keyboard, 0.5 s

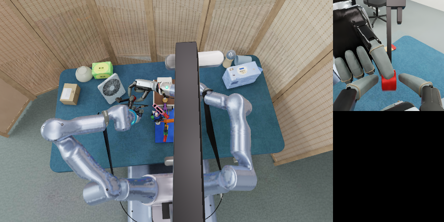R -167 929 440, -62 45 -64, -73 -6 68, 29, tips 3 73 131, 5 125 138, -7 87 84, -25 86 81, -44 91 80. L -169 933 439, 7 9 99, -17 98 -7, 29, tips -1 68 136, 1 121 143, 11 83 87, 29 84 82, 48 90 80. Camera 1253, 0 93 37, 100 1 0

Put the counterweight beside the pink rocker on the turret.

R> d10 r8 w12 z7 L> x29
